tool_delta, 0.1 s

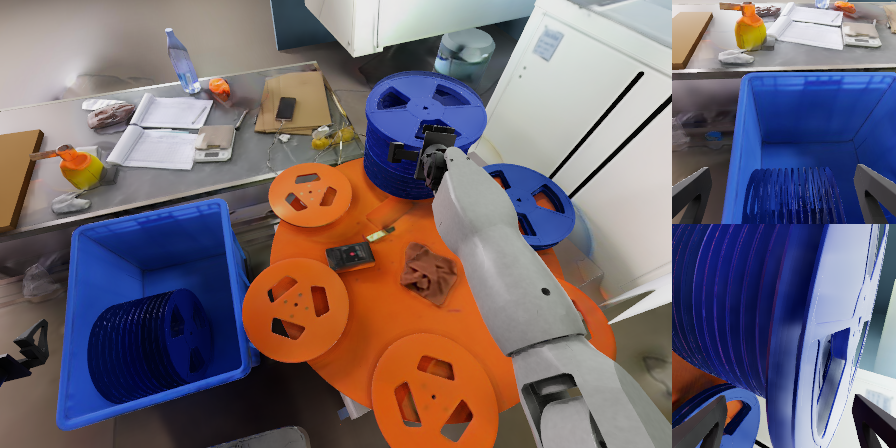R 239 510 575, 13 51 85, 8 -86 50, 78. L -632 628 162, -22 35 91, 97 0 24, 89. Base. Camera 812, 1 83 56, 100 -1 0

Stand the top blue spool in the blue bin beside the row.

R501503503485499500489 B500500500
